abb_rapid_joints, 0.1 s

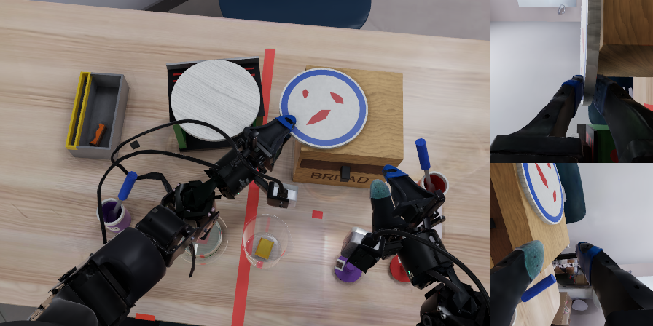R joints -6 64 -42 99 -26 -28 -3, 306 -171 211, 90 39 -20, 28 -15 95, 28. L joints -25 -5 46 42 65 33 -11, 399 -40 159, 76 -65 1, 0 -1 -100, 7. Camera 54 -10 899, 34 4 -94, 12 -99 0
T_ROB_R: MoveAbsJ [-6.1,63.7,-42.3,99.3,-25.8,-28.1,-3.1], vmax, fine, tool0;
T_ROB_R: g_MoveTo 27.8;
T_ROB_L: MoveAbsJ [-25.3,-5.3,46.5,41.9,65.1,32.8,-11.3], vmax, fine, tool0;
T_ROB_L: g_MoveTo 7.3;

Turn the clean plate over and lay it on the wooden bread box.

T_ROB_R: MoveAbsJ [-6.2,63.6,-42.1,99.3,-25.9,-28.0,-3.1], vmax, fine, tool0;
T_ROB_R: g_MoveTo 28.0;
T_ROB_L: MoveAbsJ [-25.2,-5.9,46.5,43.2,65.4,31.8,-10.9], vmax, fine, tool0;
T_ROB_L: g_MoveTo 0.0;
